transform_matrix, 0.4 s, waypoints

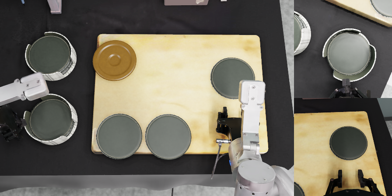R 376 -376 49, 71 -5 -71, -3 -100 4, 34. L 340 108 44, 11 -24 -97, -90 -43 0, 0. Camera 157 -201 873, 29 3 -96, 3 -100 -2
right matrix: 0.706 -0.031 0.707 0.376 0.003 -0.999 -0.047 -0.376 0.708 0.035 -0.705 0.049; gripper: 0.034
left matrix: 0.421 -0.900 0.110 0.340 -0.869 -0.435 -0.237 0.108 0.261 0.004 -0.965 0.044; gripper: 0.000

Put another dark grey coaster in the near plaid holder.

right matrix: 0.625 0.184 0.759 0.350 0.302 -0.953 -0.018 -0.329 0.720 0.241 -0.651 0.064; gripper: 0.020
left matrix: 0.421 -0.901 0.107 0.340 -0.869 -0.434 -0.238 0.108 0.261 0.007 -0.965 0.044
